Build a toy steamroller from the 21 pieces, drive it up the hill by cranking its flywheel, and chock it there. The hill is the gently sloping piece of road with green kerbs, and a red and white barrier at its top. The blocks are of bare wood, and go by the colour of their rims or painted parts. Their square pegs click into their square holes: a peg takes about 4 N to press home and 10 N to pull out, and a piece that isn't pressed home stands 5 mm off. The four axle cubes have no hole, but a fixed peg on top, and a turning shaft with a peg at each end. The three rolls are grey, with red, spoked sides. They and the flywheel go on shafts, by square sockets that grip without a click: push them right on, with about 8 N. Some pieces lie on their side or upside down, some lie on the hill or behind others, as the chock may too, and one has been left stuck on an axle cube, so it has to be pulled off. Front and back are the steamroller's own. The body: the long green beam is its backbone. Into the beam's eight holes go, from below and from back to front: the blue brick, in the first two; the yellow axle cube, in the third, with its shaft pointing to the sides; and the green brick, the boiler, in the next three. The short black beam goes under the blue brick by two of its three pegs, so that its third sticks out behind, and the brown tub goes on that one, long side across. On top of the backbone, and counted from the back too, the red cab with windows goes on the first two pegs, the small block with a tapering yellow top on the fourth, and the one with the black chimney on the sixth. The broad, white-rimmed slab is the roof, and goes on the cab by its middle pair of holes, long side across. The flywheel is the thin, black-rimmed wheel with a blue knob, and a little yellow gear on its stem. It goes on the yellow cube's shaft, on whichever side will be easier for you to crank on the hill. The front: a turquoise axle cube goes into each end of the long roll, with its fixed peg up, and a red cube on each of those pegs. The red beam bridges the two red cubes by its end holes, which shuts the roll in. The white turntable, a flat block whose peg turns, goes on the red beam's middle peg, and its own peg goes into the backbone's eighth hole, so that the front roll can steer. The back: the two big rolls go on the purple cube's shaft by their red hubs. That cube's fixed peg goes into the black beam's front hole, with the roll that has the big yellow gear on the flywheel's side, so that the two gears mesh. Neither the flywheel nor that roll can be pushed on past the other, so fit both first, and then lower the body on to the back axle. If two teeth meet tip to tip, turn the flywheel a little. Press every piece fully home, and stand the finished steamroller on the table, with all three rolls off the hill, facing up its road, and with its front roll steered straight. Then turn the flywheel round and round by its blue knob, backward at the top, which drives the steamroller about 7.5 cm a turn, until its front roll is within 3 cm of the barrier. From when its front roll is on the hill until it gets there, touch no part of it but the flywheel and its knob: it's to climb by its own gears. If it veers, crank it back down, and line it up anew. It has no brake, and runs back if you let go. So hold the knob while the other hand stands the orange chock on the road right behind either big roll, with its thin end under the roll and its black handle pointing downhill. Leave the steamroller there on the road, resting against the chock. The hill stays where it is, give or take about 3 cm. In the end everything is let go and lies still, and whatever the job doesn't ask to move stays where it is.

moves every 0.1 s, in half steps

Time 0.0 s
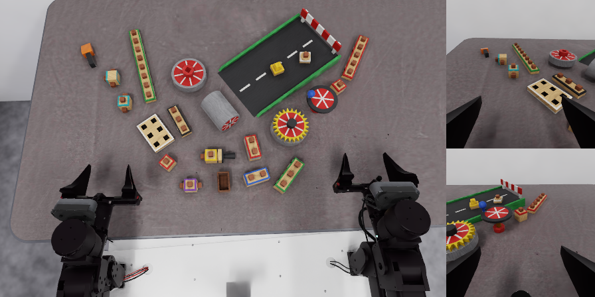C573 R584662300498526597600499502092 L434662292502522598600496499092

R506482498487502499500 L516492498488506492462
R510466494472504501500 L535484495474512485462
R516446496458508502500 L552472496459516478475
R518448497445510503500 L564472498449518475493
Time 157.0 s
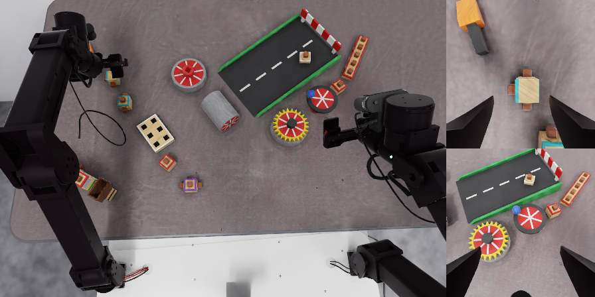C573 R567644317485572568598500522091 L417677363496594534599500511064

hold
L502518504
L501530508
L502532506
L502526504
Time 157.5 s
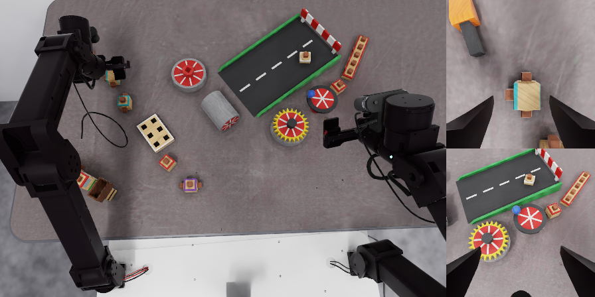C573 R567644317485572568598500522091 L417681364496594534599500510064

L502522504
L500522504
L501520502
L501518502
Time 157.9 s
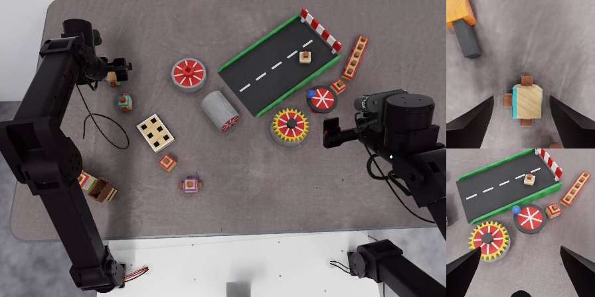C573 R567644317485572568598500522091 L417685365496594535599500510064

L500512500
L500514500
L501516502
L500512500
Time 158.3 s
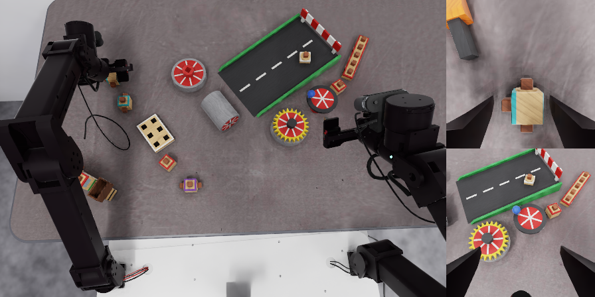C573 R567644317485572568598500522091 L417687365496594535599500510064

L499506498
L499502498497500499460
L499502498497500499460
L498502496497500499460
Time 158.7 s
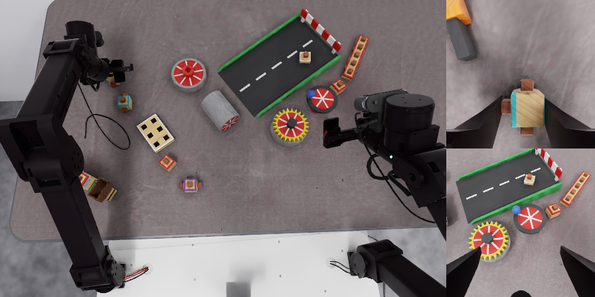C573 R567644317485572568598500522091 L417687366496594534599500510042

L500502496498500501460
L500502496498500501460
L498502496498498501460
L498502496
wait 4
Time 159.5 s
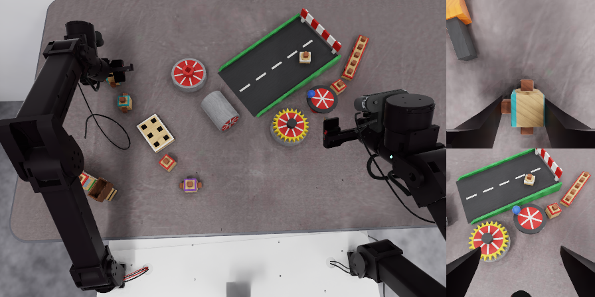C573 R567644317485572568598500522091 L417687366496594534599500511042

hold
R476496510494492507460 L499468498
R452492520489484511460 L499436503
R421490528483474518470 L526414505508516499490
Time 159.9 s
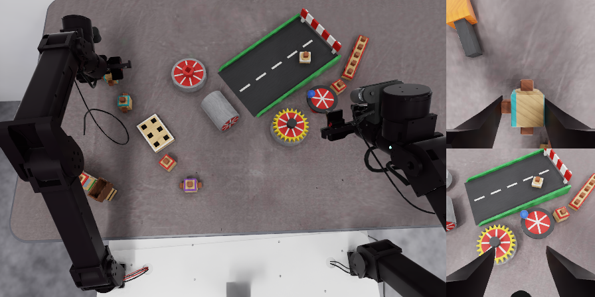C573 R562642320478574564596505528055 L417681365496595532599501510042

R404492528479470522489 L551412499514532497490
R396494525476468525500 L576430491516546496490
R394498521474468526500 L586442489519554494490
R395502517474470526500 L587454486524556495490
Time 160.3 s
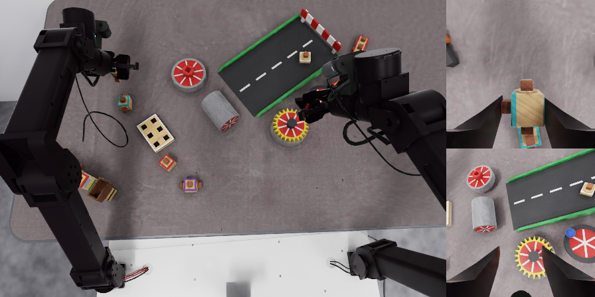C573 R542640327455576546586524544048 L430670360508592538599498484042

R393504513472470527500 L585454487526556496490
R393506509471470525500 L586454482528556495490
R392508505469470525500 L584458479531556496490
R394514500467470526500 L581460471531554496490
